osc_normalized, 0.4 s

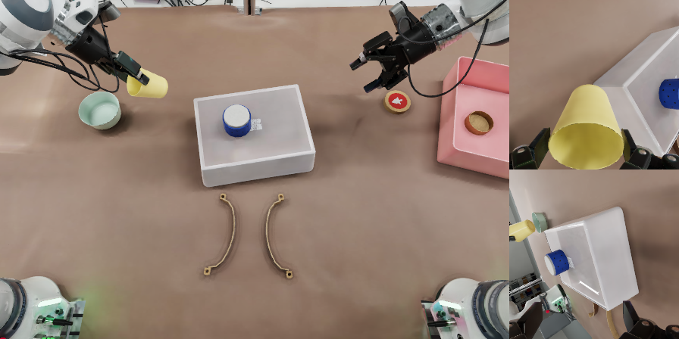R 524 -268 208, -28 79 -55, -12 -60 -79, 84. L 542 293 179, -7 -52 -85, -41 -76 50, 74. Camera 19 -15 867, 37 1 -93, 0 -100 0

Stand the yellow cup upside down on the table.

[0.032, 0.640, 0.109, 0.337, 0.014, 0.054, -1.00, -0.077, -0.623, 0.091, -0.591, -0.323, -0.070, 0.18]
